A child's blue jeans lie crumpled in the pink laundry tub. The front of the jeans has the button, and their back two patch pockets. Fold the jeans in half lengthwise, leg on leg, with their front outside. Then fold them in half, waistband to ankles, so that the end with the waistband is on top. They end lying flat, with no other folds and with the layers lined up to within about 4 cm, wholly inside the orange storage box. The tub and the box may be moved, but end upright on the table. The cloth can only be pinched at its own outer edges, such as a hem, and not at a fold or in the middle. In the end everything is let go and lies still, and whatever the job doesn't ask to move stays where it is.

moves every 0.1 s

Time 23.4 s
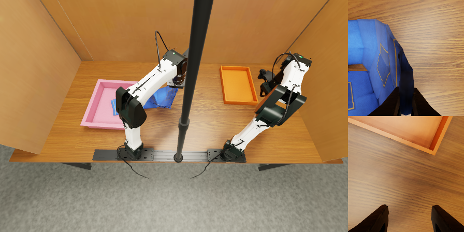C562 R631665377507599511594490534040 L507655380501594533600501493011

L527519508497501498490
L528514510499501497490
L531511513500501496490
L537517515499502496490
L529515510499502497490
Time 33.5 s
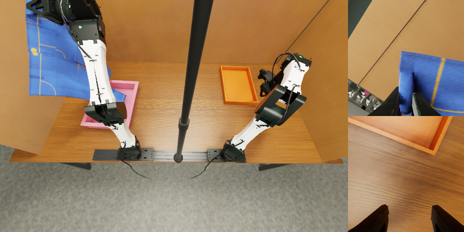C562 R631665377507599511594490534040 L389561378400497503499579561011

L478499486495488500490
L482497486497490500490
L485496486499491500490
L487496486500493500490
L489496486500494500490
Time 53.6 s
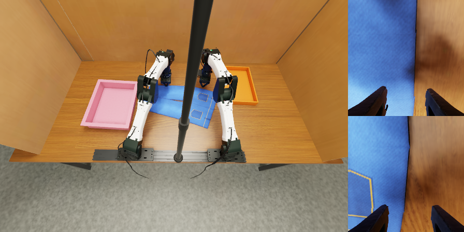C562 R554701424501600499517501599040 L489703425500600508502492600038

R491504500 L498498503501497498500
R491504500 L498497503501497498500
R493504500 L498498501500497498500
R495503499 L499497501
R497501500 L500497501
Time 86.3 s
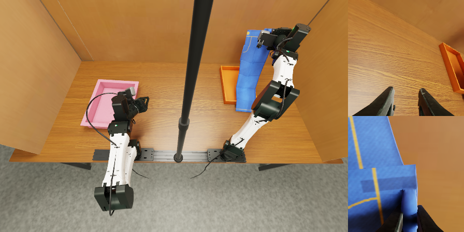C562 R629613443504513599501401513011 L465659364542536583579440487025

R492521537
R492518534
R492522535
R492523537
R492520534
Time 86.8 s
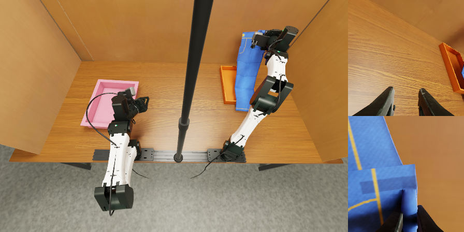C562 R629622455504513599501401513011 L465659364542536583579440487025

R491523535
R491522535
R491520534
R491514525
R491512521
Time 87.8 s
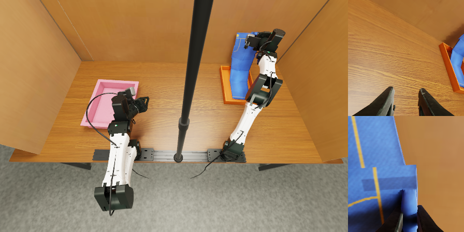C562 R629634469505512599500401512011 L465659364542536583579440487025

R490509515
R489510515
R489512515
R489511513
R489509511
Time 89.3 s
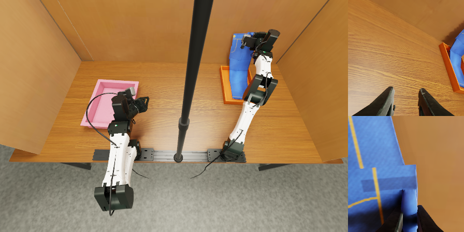C562 R626637474503512599500401512011 L465659364542536583579440487025

R501498500
hold
hold
hold
R504505486499501500490
R507510472
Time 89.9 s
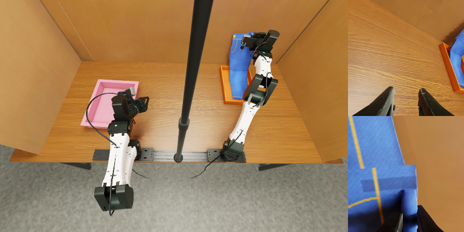C562 R626640473503513599501401513011 L465659364542536583579440487025

R509513459497500500490
R507492466
R510479462502500498490
R508480458503499498490
R507490452502498498490
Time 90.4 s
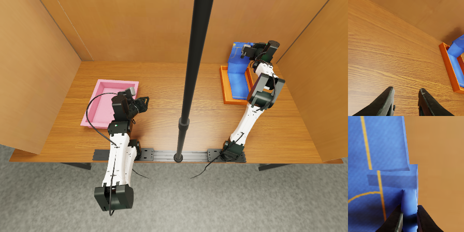C562 R628647460505517598503401517011 L465659364542536583579440487025

R507498451500498498490
R505505452498498498490
R502507453497498497490
R500508455497498497490
R499509455497498496490
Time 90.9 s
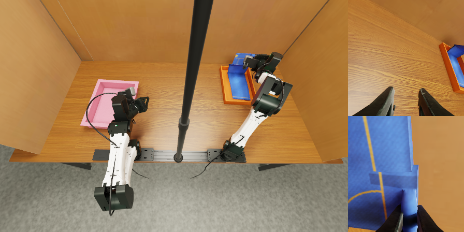C562 R629655444505523597505403523011 L465659364542536583579440487025

R499511456498498496490
R499504468499498496490
R499508469498498497490
R498511466497497497490
R499516461496498497490
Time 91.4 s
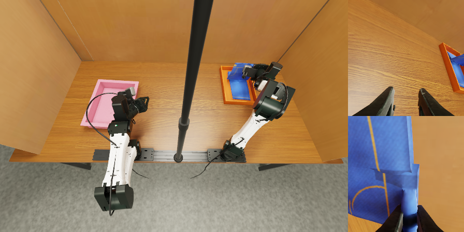C562 R629664432504529595505404529011 L465659364542536583579440487025

R499519461496498496490
R498520463496497496490
R497523463496497496490
R498512473498497496490
R497512473498497497490
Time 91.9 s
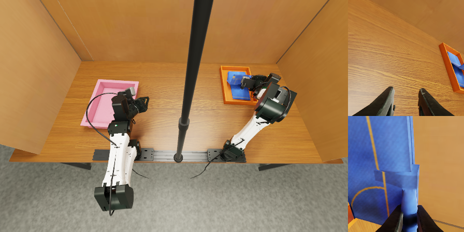C562 R629676421504537593505407537011 L465659364542536583579440487025

R497514471497497497490
R497520466496497498490
R497523465496497497490
R497523465496497497490
R496521467496497497490
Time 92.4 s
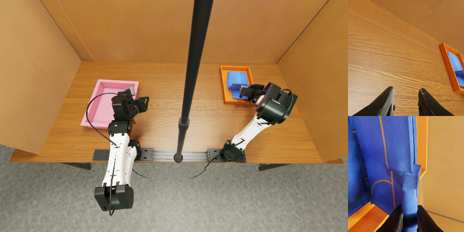C562 R629688410504545589505411545011 L465659364542536583579440487025

R496519469496497497490
R496516472497497497490
R496515474498497497490
R496513477498497498490
R495511480498497499490
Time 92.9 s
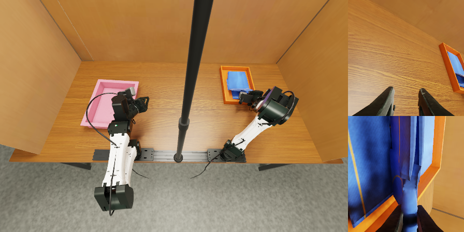C562 R629694403504548588503412547011 L465659364542536583579440487025

R494513480496498500490
R494514480494499500490
R495516480493499500490
R495517479492499500490
R496518478492500500490
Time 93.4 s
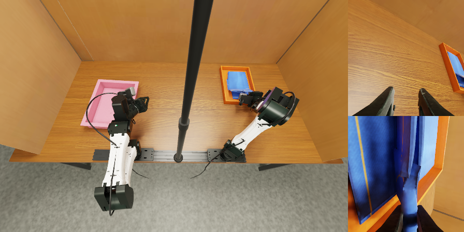C562 R628694402503549587501413549011 L465659364542536583579440487025

R496519478492500500490
R496519479493500501514
R496518480493501501509
R495516480494501501506
R497508485497500500500
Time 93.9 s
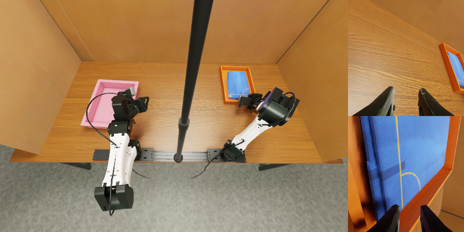C562 R628698399503554584503416554020 L465659364542536583579440487025

R497507486
R498505487
R497505488
R496505488
R496505489
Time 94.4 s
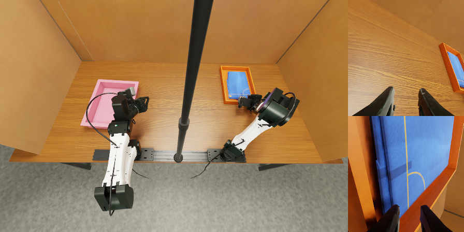C562 R628699397503555583504417555020 L465659364542536583579440487025

R497501492
R499497496
R499497497
R499498499
R498498500
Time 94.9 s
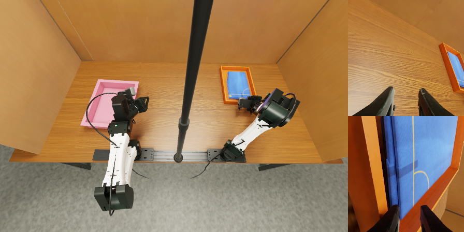C562 R627700395503556583503417556020 L465659364542536583579440487025

R499499500
R499499501
R499484486500502500500
R500469471500505500500
R502456462501508498500
R503452462503508497500
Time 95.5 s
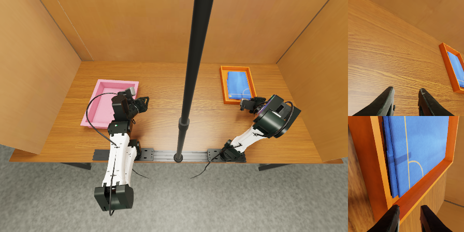C562 R626689385507556582507417556020 L465659364542536583579440487025

R502455461502509498500
R503458461501510499500
R503472476501506499500
R503488491501503499500
R501503499
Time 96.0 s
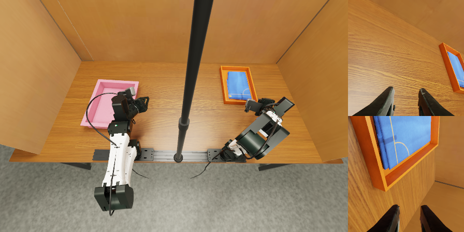C562 R627675374516554583510416553020 L465659364542536583579440487025

R501505500
R501506500
R501505501
R501505501
R501504501
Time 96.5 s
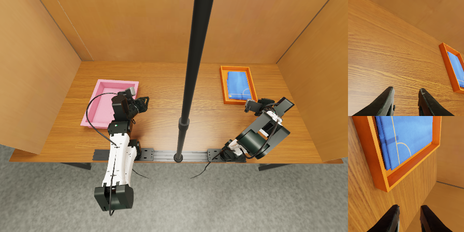C562 R627676374516555582511416554020 L465659364542536583579440487025

R501502501
hold
hold
hold
hold
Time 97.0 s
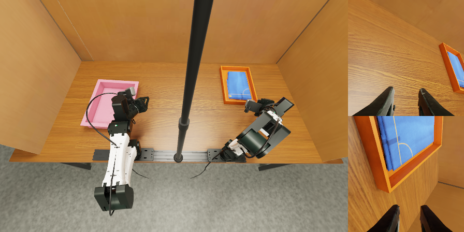C562 R627677374515555582511417554020 L465659364542536583579440487025

hold
hold
hold
hold
hold
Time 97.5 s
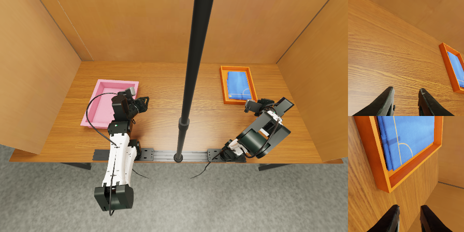C562 R627677373515555582511417554020 L465659364542536583579440487025

hold
hold
hold
hold
hold
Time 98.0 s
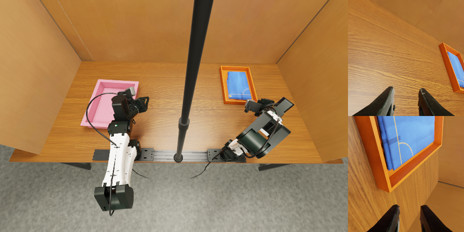C562 R627677373516556582511417554020 L465659364542536583579440487025

done
